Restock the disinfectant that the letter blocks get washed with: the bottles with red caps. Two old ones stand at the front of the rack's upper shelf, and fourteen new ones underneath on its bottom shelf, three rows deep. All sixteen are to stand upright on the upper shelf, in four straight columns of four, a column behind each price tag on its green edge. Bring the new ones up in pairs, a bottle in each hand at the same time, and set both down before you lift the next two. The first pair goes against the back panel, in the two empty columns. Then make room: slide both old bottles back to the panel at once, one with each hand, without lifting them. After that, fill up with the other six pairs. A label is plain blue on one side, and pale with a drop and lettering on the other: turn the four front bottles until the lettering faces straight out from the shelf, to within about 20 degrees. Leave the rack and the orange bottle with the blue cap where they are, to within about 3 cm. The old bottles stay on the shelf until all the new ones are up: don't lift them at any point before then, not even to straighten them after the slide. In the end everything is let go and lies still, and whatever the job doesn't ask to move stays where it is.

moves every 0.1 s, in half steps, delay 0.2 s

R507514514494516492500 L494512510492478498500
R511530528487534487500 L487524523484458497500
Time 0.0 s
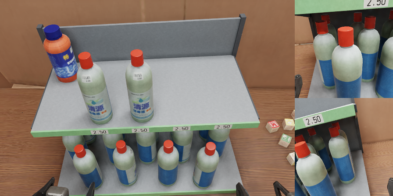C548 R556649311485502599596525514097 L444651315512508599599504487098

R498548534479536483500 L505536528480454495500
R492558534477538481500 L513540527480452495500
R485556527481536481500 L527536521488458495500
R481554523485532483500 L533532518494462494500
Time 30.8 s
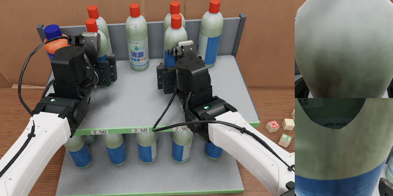C548 R512618387484522596599500516078 L459608386511522597599501488079

R500494498
R500494498
R502494498
R502494500
R500494498
R500494498
R500494498
R500494498
R500494498
R500494498
R500494498
R500496500
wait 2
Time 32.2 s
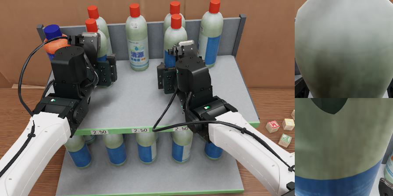C548 R512618387484521597599500516078 L459608386511522597599501488079

hold
R507500474500502500500 L495500472
R516500447500506500500 L489500442500498500500
R526498407502510502500 L483502399500494500500
R524494379504512502500 L480486369506488500500
R523500359504516502500 L481490351510484500500
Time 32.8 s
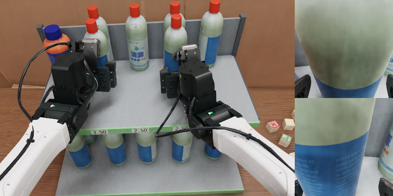C548 R516618379487521597599499514078 L458612379510525596599501489079

R525508355504520504500 L483506349510478498500
R523524355502522504500 L483534353508474498500
R523534357502522504500 L485548357508472498500
R516556377502516502500 L488564374506476498500
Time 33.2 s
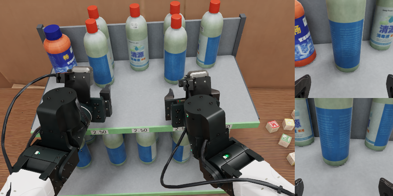C548 R518618353491518598600499510078 L457613354505520598600502494079

R513574397500512500500 L491574390506478498500
R505606438498504498506 L499598426504484498506
R496626464496498498506 L506618452502490500506
R494648494492494496505 L507640486496496502505
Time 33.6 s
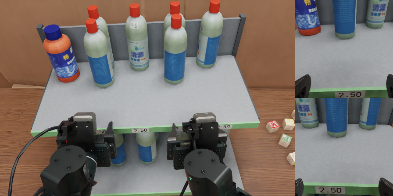C548 R518628333492514599600501508083 L461627334501515599600500499083

R489664513490490492500 L510654506492500502500
R489672527485488489500 L509656522488504505500
R493668532483486487500 L509656526484506507500
R496656534483486489500 L507644528486508507500
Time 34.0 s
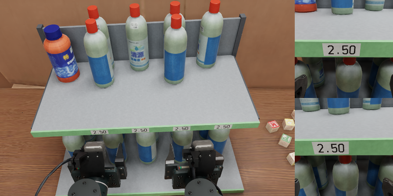C548 R517646334489512599599504510086 L463646335500513599600499500086

R496652534485486489500 L505638530484508507500
R501642532485488489500 L499630526484508509500
R507632528485492489500 L495616524486506509500
R505592516488494491500 L497578512488504507500
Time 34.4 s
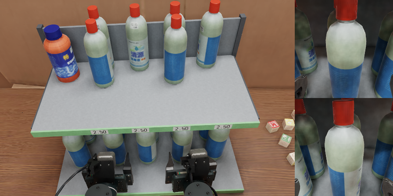C548 R518668342486515598599503513086 L464669341502516599600499498086

R498558506490494492500 L500542506492504506500
R494526504496494496500 L504502508
R496520504496496496500 L502500508
R498524504494498496500 L502502508
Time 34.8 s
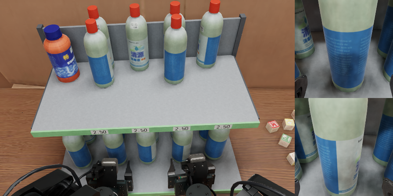C548 R519674343485517597599501515086 L463676342502520598600501497086

R498524504494498496500 L500502508
R498520504496498496500 L500502506
R496512504
R496504504
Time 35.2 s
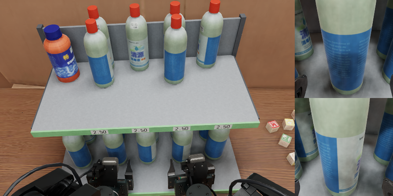C548 R519677343485520597599500515086 L463676343503520598600501497086

R496498504
hold
hold
hold
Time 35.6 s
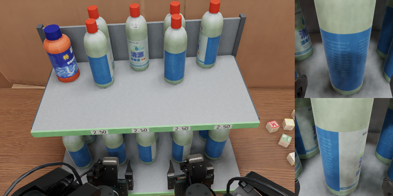C548 R518677343484520597599500516086 L464676343503520598600502496086

hold
R495502516 L503504516500502498500
R489504533500498500500 L505512532
R488506549 L506512550
R491506554 L507510556
R492504550498498500496 L502506552498502500495
